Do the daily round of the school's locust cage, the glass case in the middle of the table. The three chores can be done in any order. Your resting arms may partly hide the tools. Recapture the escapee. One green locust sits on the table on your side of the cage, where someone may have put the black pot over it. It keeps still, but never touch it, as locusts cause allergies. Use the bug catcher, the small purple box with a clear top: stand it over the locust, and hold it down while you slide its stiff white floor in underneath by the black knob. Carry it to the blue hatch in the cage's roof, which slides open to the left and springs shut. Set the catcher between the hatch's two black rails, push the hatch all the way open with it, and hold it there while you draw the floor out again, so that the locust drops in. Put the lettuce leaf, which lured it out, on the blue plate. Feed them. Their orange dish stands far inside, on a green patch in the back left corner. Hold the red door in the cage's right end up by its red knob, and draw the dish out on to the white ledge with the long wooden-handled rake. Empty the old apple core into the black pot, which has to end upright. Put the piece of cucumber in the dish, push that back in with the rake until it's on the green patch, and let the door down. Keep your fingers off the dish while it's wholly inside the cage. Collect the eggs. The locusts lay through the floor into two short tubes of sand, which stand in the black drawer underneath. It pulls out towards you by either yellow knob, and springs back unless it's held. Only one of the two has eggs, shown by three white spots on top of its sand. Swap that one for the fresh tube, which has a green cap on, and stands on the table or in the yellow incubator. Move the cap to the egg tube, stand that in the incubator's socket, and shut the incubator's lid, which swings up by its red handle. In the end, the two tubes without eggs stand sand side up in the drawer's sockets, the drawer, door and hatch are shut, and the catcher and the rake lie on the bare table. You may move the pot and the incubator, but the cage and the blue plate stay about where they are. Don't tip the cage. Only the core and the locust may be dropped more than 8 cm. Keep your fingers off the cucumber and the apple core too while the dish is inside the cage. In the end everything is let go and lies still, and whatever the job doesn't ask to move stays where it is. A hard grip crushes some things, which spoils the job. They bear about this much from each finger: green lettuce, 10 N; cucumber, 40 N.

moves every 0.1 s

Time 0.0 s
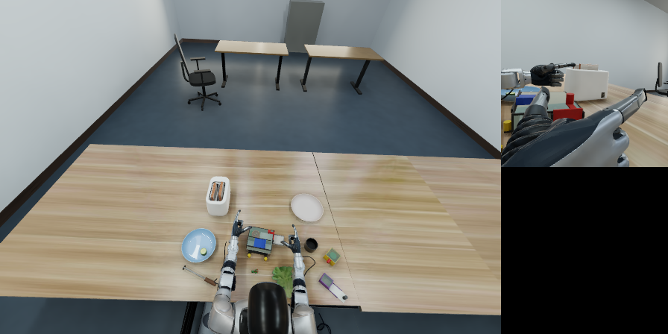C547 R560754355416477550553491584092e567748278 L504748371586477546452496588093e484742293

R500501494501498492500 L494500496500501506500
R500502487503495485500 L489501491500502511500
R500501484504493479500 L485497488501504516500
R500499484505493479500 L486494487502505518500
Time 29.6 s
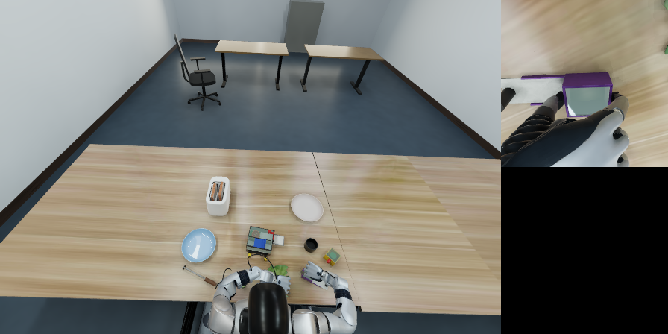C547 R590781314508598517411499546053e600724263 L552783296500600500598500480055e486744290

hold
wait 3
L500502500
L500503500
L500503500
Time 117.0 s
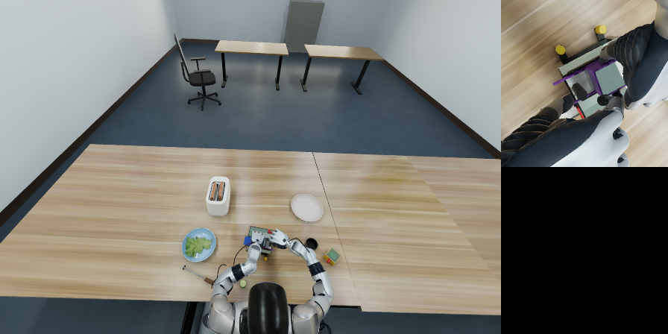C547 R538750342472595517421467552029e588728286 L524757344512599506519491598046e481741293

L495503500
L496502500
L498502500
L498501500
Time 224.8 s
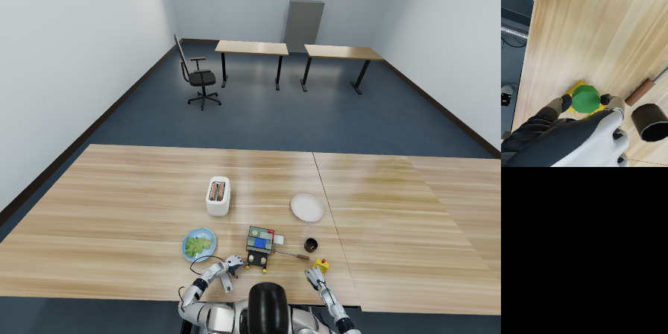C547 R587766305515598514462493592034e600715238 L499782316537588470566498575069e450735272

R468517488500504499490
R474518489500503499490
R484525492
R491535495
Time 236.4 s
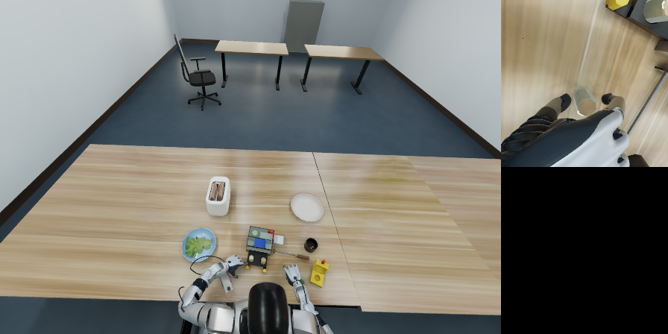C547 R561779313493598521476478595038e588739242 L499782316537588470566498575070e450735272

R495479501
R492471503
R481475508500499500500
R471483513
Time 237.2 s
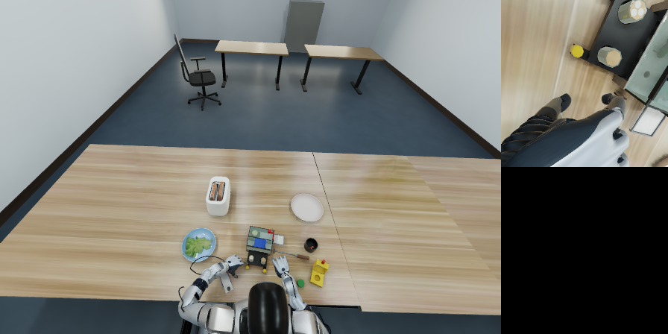C547 R543768320491597522472476593038e580747252 L499782316537588470566498575070e450735272

R465503510499497498505
R464503511499497498505
R464503511
R465503511499498499500
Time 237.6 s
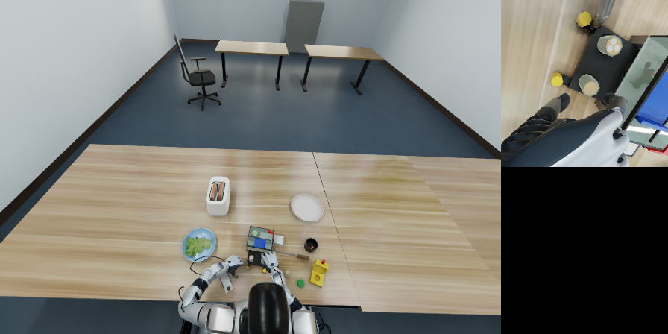C547 R530768324491597521469477592041e571751260 L499782316537588470566498575070e450735272

R468503510499498499500
R470503509499497499500
R477503507
R481504505
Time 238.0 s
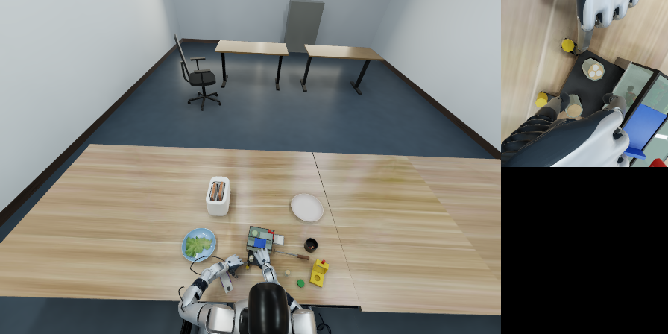C547 R521769328491598520467478592041e563752266 L499782316537588470566498575070e450735272

R483504505500498499500
R484503504
R487502504
R488501504e498497512
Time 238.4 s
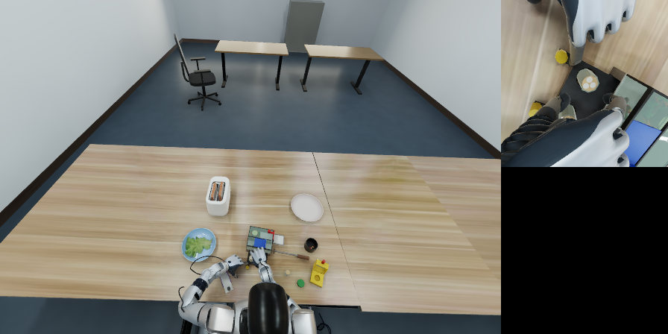C547 R517770329492598520466479592041e560752268 L499782316537588470566498575070e450735272

R489500504e499497513
R488501502
R488502501500498501500
R489500502
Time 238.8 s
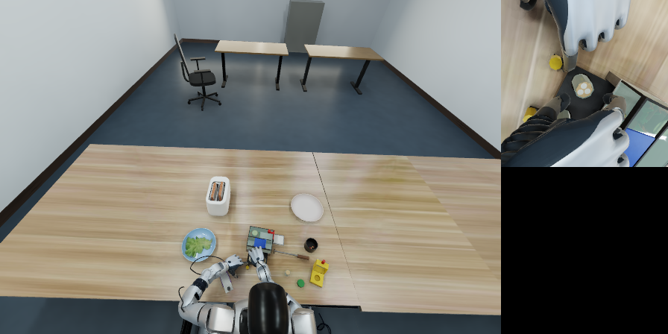C547 R515771330492598520466478592041e559751271 L499782316537588470566498575070e450735272

R492499501
R494499500
R495498500
R495498500
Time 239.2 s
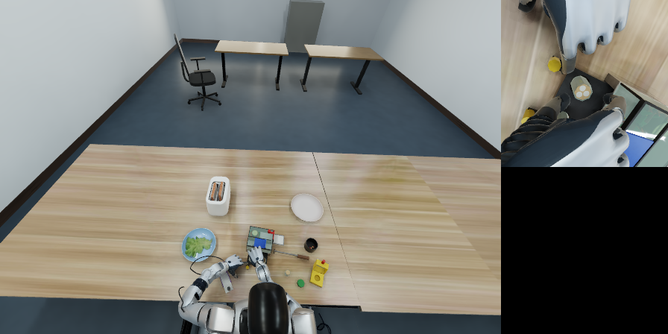C547 R514771330492598520465478591041e559751271 L499782316537588470566498575070e450735272

R495498500
R495498500
R496498501
R498499501
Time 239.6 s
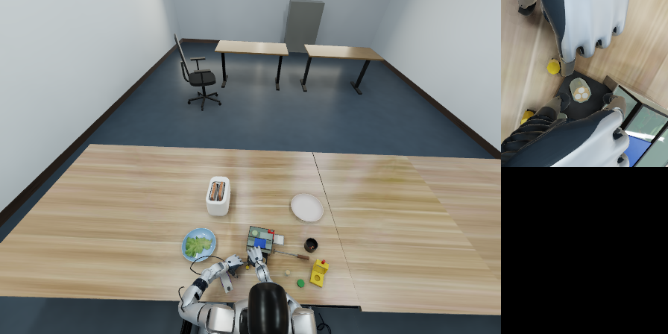C547 R513771330491598521465478591041e559751271 L499782316537588470566498575070e450735272

hold
hold
hold
R500506500
R500513500
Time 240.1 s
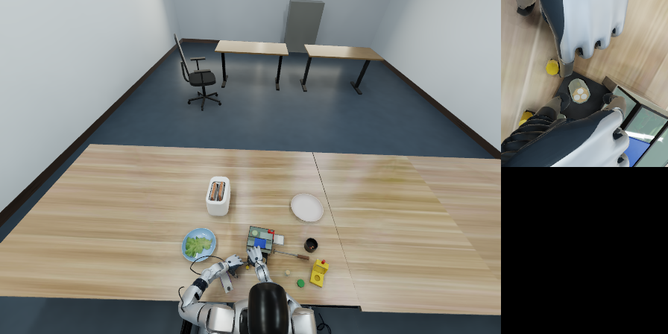C547 R513771331491597521465477591041e559751271 L499782316537588470566498575070e450735272

R500517499
R501517499
R501512499
R500509500
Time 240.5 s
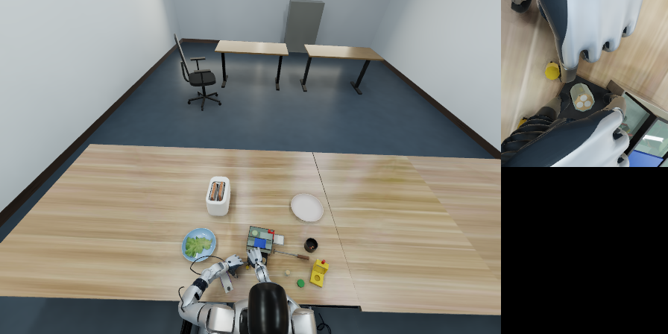C547 R513776331491597521465477591041e558752270 L499782316537588470566498575070e450735272

R500505500
R500504499
R501504499499500499468
R501504499499500499468e503499504
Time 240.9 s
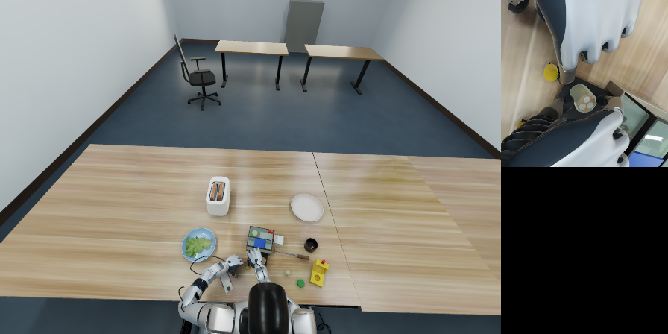C547 R513776331491597522465476591027e558752270 L499782316537588470566498575070e450735272

R501503499498500499487e503499504
R501503499498500499487
R502503499498500499487
R502502499
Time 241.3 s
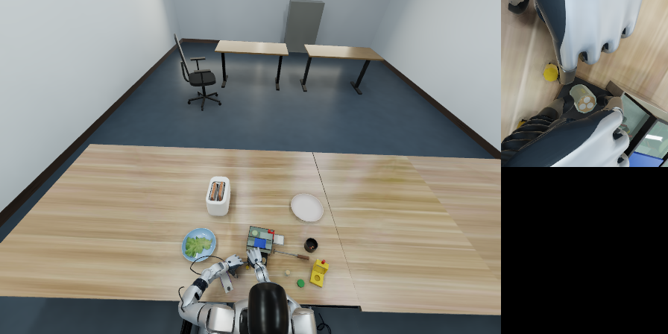C547 R513776331491597522465476591027e558751271 L499782316537588470566498575070e450735272

R501501499
R502499499
R502498499
R502496499
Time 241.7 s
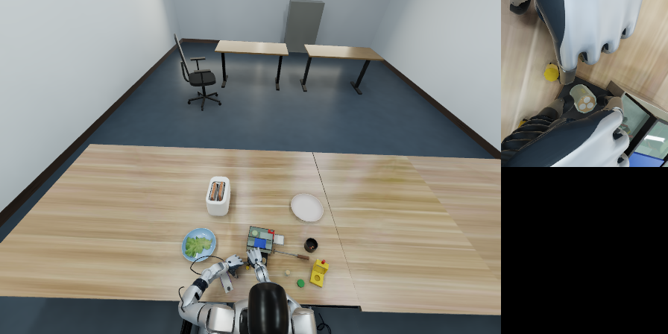C547 R513776330491598520465478591027e559751271 L500782315537588469567498575070e450735272

R501495500
R500492500 L498501501
R500491500 L498501501
R500486500 L498501501
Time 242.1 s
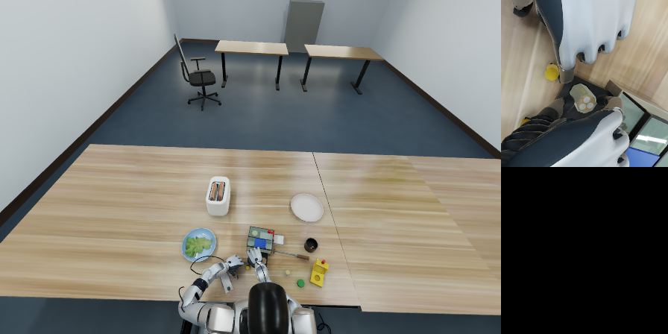C547 R513774330491598519465479591027e559751272 L500782315537588469567498574070e450735272

R501482501 L498501501
R502486501 L498501501
R502492501e505498505 L498501501
R502497501e504498504 L498501501
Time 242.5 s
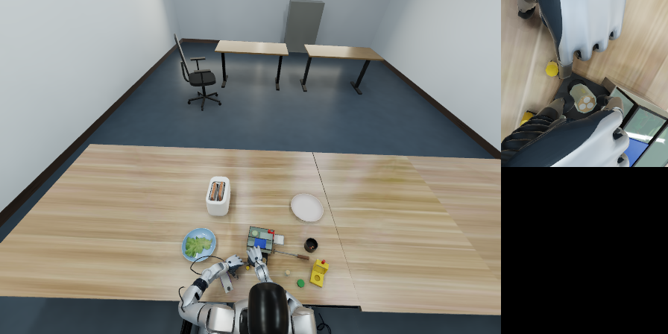C547 R513770330491598520464478591027e559751273 L500782315537588469567498574070e450735272

R502499500
hold
hold
hold
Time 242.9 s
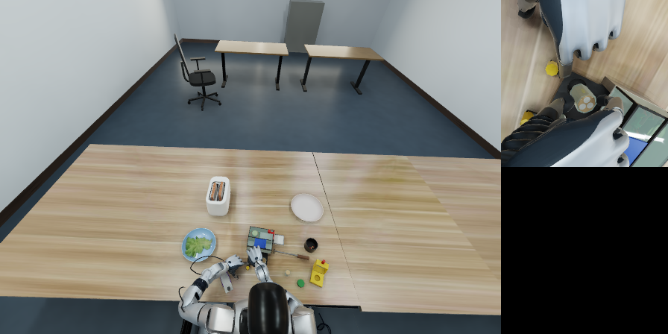C547 R513770330491598520464478591027e561750273 L500782315537588469567498574070e450735272

hold
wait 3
R514488497501501501490
R528477494502502501490
R537476492503502501490
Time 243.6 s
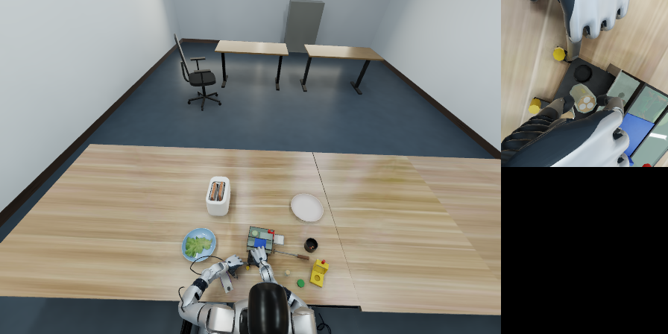C547 R518768329492598520466479592027e564750273 L499782315537588469566499575070e450735272

R535482491504501502490
R536489491503501502490
R536492492503501502490
R537493493504501502490
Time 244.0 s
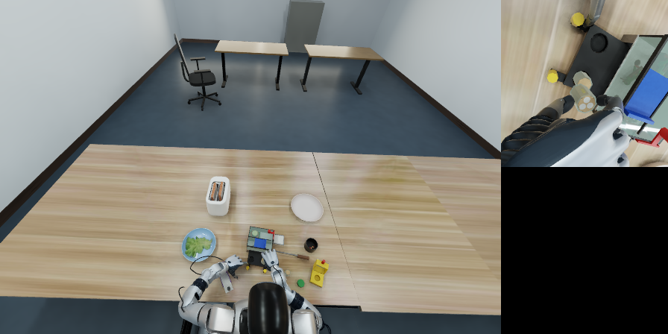C547 R533764325492597523468476592027e577748265 L499782315537588469566499575070e450735272

R538495493504502502490
R524496497503501502490
R524495497503501502490
R530496495504501502490
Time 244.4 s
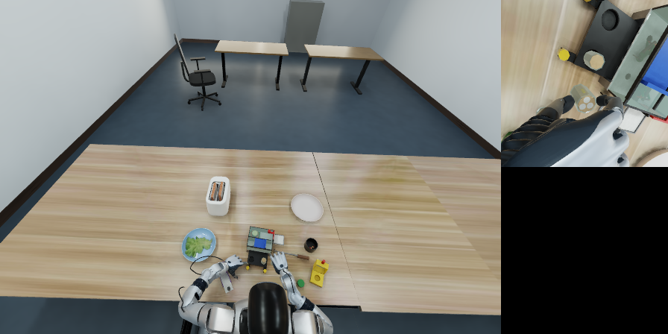C547 R544764322491596526470473592027e586743258 L499782315537588469566499575070e450735272

R539498493503502501490
R539496494504502502490
R540495495504503502490
R540495495505503502490
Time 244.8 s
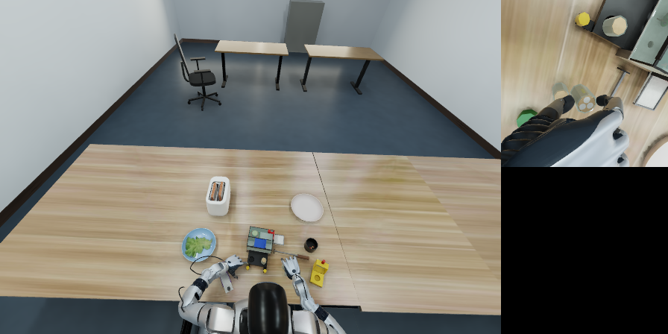C547 R558764318491596528473471592027e594734249 L499782315537588469566499575070e450735272

R540494496505502502490
R542495495505502501490
R544496495504503501490
R544496496504503501490
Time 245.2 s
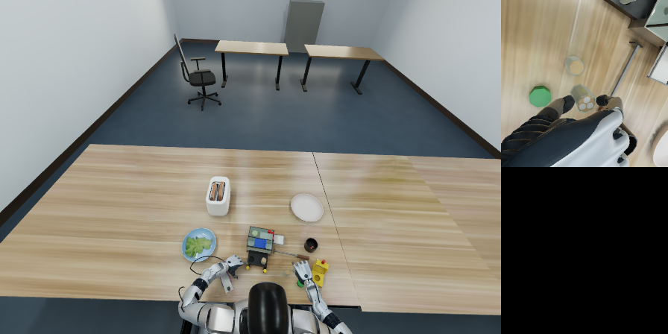C547 R571764314490595531475468591027e599724243 L499782315537588469566499575070e450735272

R545495497505503501490
R545495496505503500490
R545498496505504500490
R546500496505503500490
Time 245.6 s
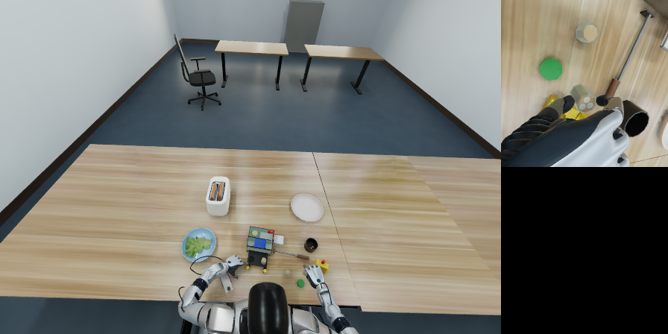C547 R585764311490593535478464590027e600717240 L499782315536588469566499575070e450735272

R544502496504503500490
R533501497502503500490
R526505497502503500490
R522508497
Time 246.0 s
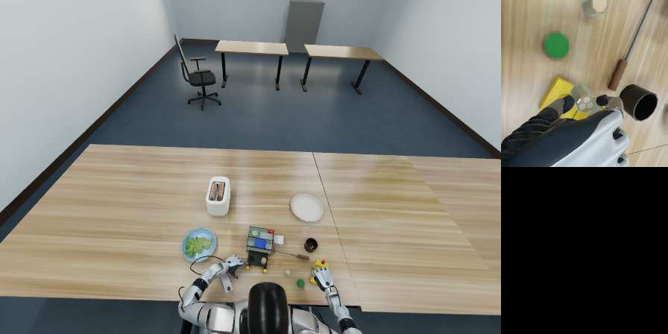C547 R594766310489592538480460590027e600716240 L499782315536588469566499575070e450735272

R522511496
R519511495
R517509496
R515508496500502499490
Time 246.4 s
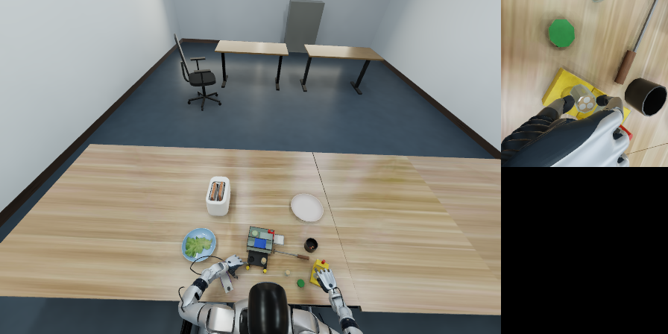C547 R598769309489591539481460590027e600718241 L499782315536588469566499575070e450735272

R514506497
R511504497
R509505498
R507506499
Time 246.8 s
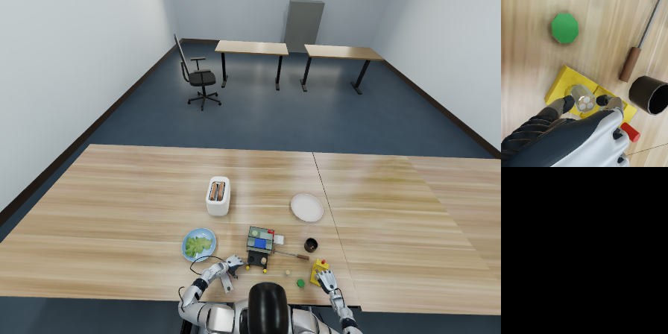C547 R600771309489591539482459589027e600719242 L499782315536588469566499575070e450735272

R507506499
R508504498
R508502498
R507500499
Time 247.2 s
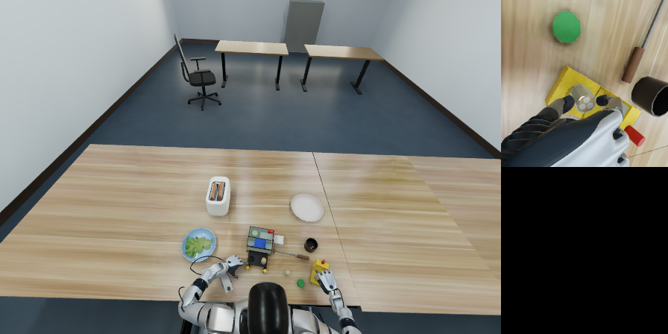C547 R600773309489591539482460590027e600721242 L499782315536588469566499575070e450735272

R506499499
R507499499
R507499499
R506498500
R504498500
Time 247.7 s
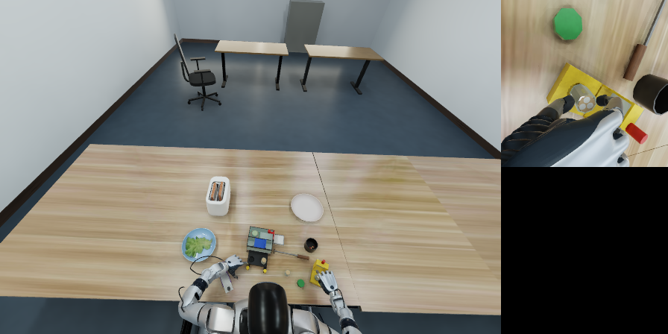C547 R601773308490592539482460590027e600720242 L499782315536588469566499575070e450735272

R502499500
hold
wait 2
R501502500
R502504500
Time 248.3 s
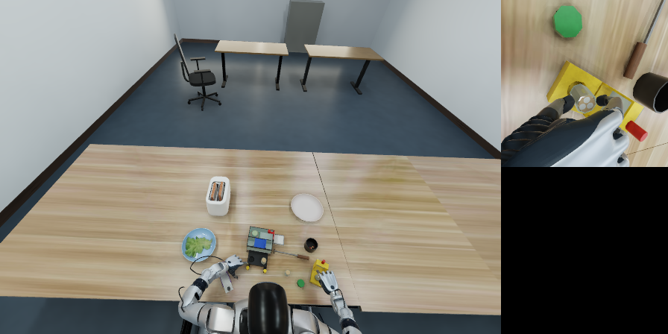C547 R602773309491591539482460590027e600720242 L499782315536588469566499575070e450735272

R501504500
R498506499
R498505497
R498505496
